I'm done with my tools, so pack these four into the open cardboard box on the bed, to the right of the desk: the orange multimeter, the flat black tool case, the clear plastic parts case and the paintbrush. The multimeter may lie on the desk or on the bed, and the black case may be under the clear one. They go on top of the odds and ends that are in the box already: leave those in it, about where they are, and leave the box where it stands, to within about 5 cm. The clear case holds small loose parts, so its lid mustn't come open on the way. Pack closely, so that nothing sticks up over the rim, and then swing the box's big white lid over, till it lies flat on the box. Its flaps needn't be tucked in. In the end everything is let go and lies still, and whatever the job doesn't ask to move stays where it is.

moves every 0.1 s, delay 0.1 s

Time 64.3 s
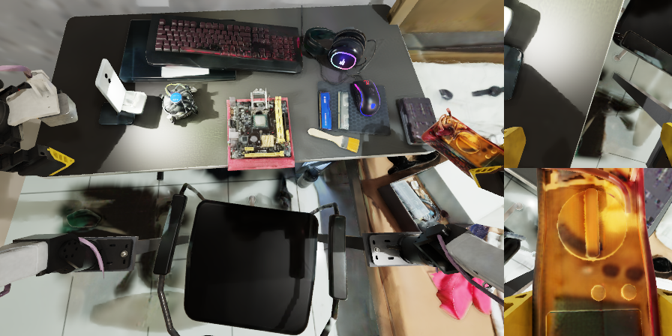C573 R634603282484590541580487559074 L412593290524596511538501407094

R526497500506501503490
R525497500506500503490
R528498500506501503490
R536499498506504503490
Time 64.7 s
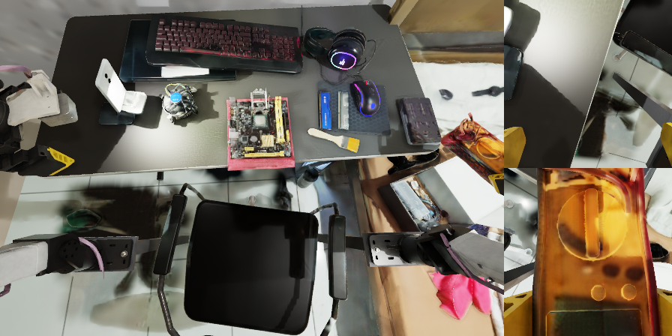C573 R644603278488590543583486554074 L412593290524596511538501407094

R528499500506503503490
R528499500507502503490
R531499499507502503490
R538500498507504503490
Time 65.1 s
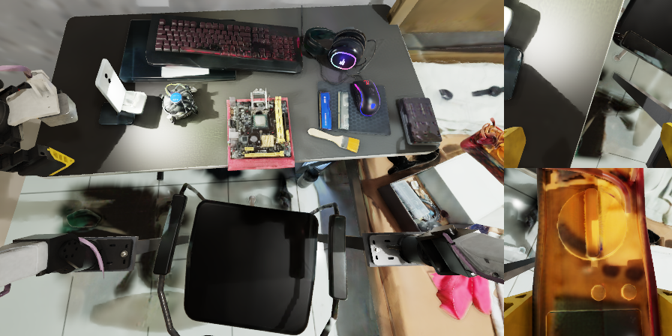C573 R655604274492590544587485548074 L412593290524596511538501407094

R530501500506503503490
R529503501507503502490
R531505500507503502490
R538507497507505502490
